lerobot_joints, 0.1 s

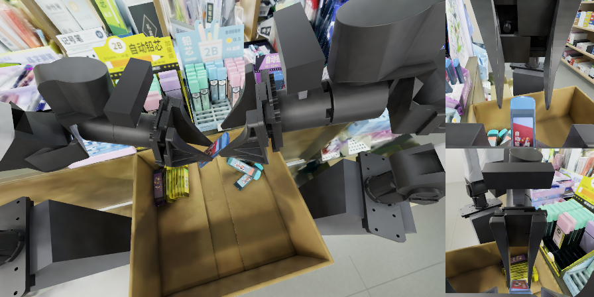R joints 4 66 32 12 -10 -3, 106 -56 277, 17 92 -35, 98 -19 -1, 55. L joints 6 97 37 44 37 9, 113 -18 230, -17 -96 -21, -99 17 1, 27. Camera -42 -28 519, 48 -7 -88, -14 -99 0
{"right_j1.pos": 3.6, "right_j2.pos": 65.5, "right_j3.pos": 32.3, "right_j4.pos": 12.4, "right_j5.pos": -10.2, "right_j6.pos": -3.1, "right_grip.pos": 74, "left_j1.pos": 6.2, "left_j2.pos": 97.1, "left_j3.pos": 37.5, "left_j4.pos": 44.0, "left_j5.pos": 37.0, "left_j6.pos": 8.8, "left_grip.pos": 37}

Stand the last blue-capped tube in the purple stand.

{"right_j1.pos": 4.1, "right_j2.pos": 66.4, "right_j3.pos": 32.3, "right_j4.pos": 13.3, "right_j5.pos": -10.2, "right_j6.pos": -3.1, "right_grip.pos": 76, "left_j1.pos": 6.1, "left_j2.pos": 94.8, "left_j3.pos": 37.8, "left_j4.pos": 43.4, "left_j5.pos": 37.6, "left_j6.pos": 7.8, "left_grip.pos": 23}
